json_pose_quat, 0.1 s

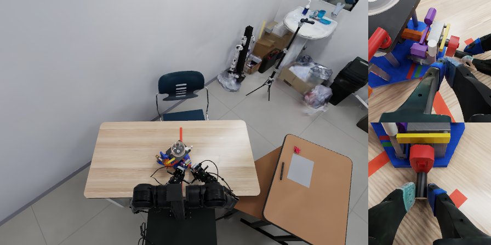R 265 -81 20, 59 58 -56, 70 -72 -1, 13. L 251 -23 73, 78 -44 -44, -49 -87 0, 0. Camera -172 -30 1359, 53 0 -85, -1 -100 -1
{"right": {"position": [0.265, -0.081, 0.020], "rotation": [0.180, -0.818, -0.330, -0.435], "gripper": 0.013}, "left": {"position": [0.251, -0.023, 0.073], "rotation": [0.135, 0.821, -0.215, 0.511], "gripper": 0.000}}

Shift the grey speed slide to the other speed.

{"right": {"gripper": 0.010}, "left": {"position": [0.258, -0.030, 0.071], "rotation": [0.135, 0.817, -0.213, 0.518]}}
